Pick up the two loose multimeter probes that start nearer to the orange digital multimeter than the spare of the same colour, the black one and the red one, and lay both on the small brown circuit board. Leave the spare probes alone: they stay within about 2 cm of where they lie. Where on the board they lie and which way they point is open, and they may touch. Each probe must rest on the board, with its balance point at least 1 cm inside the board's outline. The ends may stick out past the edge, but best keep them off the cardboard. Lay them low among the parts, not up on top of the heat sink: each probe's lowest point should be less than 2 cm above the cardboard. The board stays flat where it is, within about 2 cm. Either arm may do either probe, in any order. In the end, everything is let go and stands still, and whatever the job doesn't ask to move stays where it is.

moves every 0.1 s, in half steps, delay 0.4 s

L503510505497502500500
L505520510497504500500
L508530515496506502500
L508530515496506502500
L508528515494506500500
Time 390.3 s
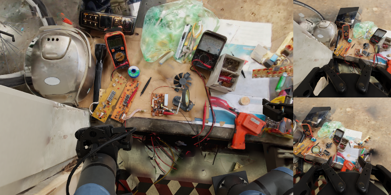C582 R594671273493587548598499517088 L465673249492588546599500516087

L506526514494506500494
L506528514494508500494
L508530515496508502494
L506530514496506502500
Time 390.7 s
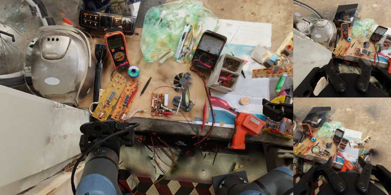C582 R594671273493587548598499517088 L467679251493590544599501512087

L508528515496506502500
L506528514494506500500
L508528515494506500500
L505520510
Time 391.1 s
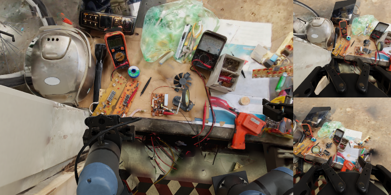C582 R594671273493587548598499517088 L468684254495591542600502507081

L506520511497504500491
L506524511497506500491
L508530515494508500492
L508530515494508500500
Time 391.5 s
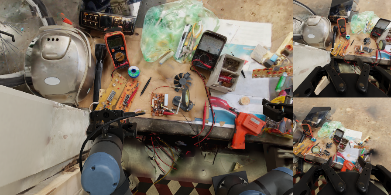C582 R594671273493587548598499517088 L469688256496592539600503504081

L508528515494506500500
L508528515496506502500
L508528515496506502500
L505522510
